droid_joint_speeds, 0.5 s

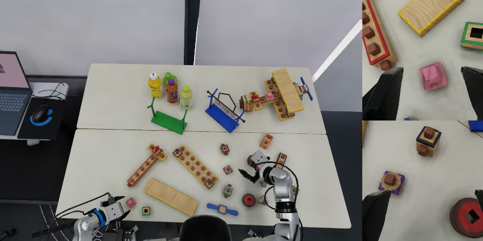R joints -26 -47 2 6 16 36 55, 326 -205 78, 54 53 -65, 70 -71 -1, 81. L joints 36 67 18 12 -32 -37 -59, 157 282 72, 48 -60 -64, -87 -42 -26, 52. Camera 41 49 1048, 44 2 -90, 2 -100 -2

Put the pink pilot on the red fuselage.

[0.00, 0.00, 0.00, 0.00, 0.00, 0.00, 0.00, 0.01, 0.03, -0.01, -0.03, 0.00, -0.24, 0.32, 0.01, 0.34]
